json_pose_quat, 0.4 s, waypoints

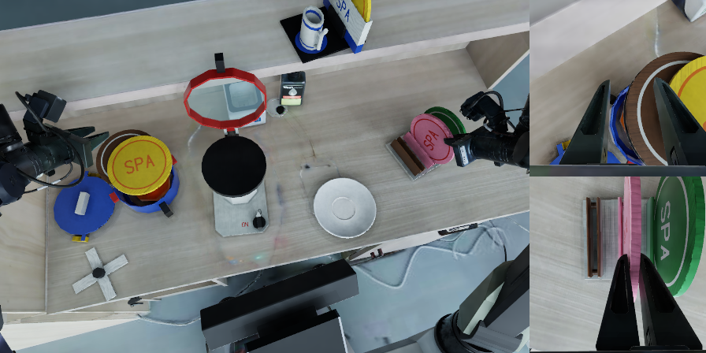R 332 -491 128, 61 11 -78, 18 -98 1, 6. L 553 211 191, 54 -61 -58, -68 -72 13, 32. Camera 140 0 792, 34 -12 -93, -32 -95 0
{"right": {"position": [0.332, -0.491, 0.128], "rotation": [0.027, -0.941, -0.088, -0.327], "gripper": 0.006}, "left": {"position": [0.553, 0.211, 0.191], "rotation": [0.221, 0.836, -0.303, 0.400], "gripper": 0.032}}

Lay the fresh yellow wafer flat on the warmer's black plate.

{"right": {"position": [0.333, -0.492, 0.117], "rotation": [0.027, -0.941, -0.086, -0.325], "gripper": 0.002}, "left": {"rotation": [0.220, 0.836, -0.303, 0.400], "gripper": 0.033}}
